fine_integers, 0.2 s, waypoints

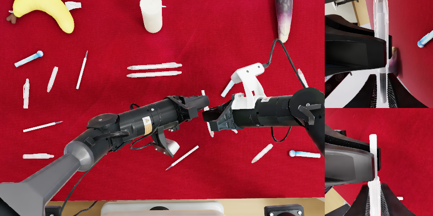R 275 -114 151, -1 68 -73, 30 -69 -65, 10. L 303 -95 157, 29 -88 -37, 11 41 -90, 10. Camera 257 -10 853, 5 0 -100, -2 -100 -1
27509,-11350,15055,-23658,-3727,-1362,989,30349,-9467,15713,-1007,23690,-15519,964

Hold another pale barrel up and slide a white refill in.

27754,-11349,15109,-23696,-3689,-1499,0,30941,-9425,15897,-974,23616,-15502,2570
